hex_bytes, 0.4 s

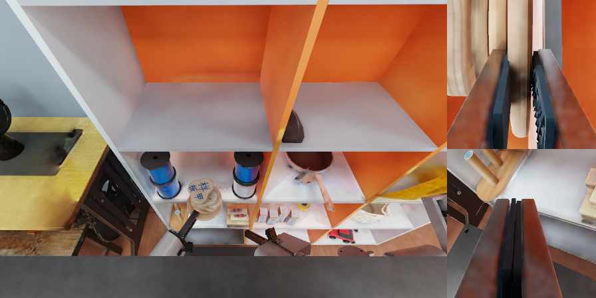R 85 704 198, -64 55 53, 76 46 45, 0. L -99 644 240, 50 0 87, 0 100 -1, 9. Base. Camera 660, 0 77 64, 100 0 0

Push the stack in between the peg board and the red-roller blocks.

7FB8007FE7FF801801FFF8E0805641800800800FFF800800800
